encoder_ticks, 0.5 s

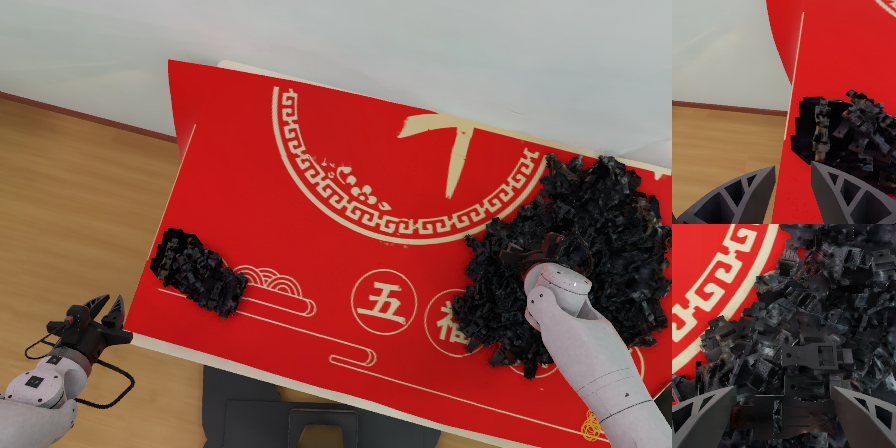R joints -29 -12 5 -96 120 28 -42, 461 -428 104, 45 -15 -88, -33 -94 -1, 57. L joints 104 40 -44 -129 -109 -26 6, 342 395 171, 71 -7 -71, -9 -100 0, 31. Camera 251 -34 1255, 23 1 -97, 3 -100 0
1723,1913,2110,953,3414,2367,1571,57,3226,2499,1553,581,810,1752,2112,31

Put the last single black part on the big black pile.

1678,1934,2078,979,3369,2323,1646,54,3226,2499,1553,581,810,1752,2112,31
